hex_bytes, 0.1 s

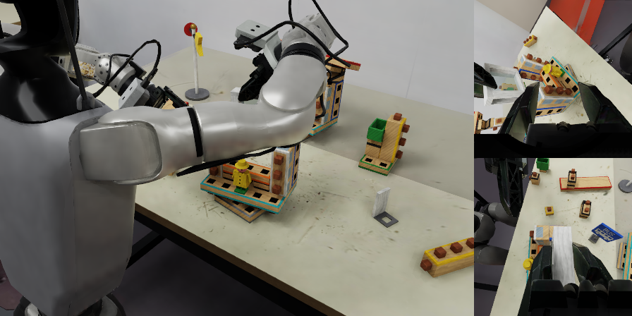R 16 329 700, -60 74 32, 45 -3 89, 21. L -95 381 654, 76 51 -41, -64 71 -29, 49. Camera 541, 0 55 83, 100 0 0

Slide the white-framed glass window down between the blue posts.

7F87F781B809803808FFF800800800800800800640
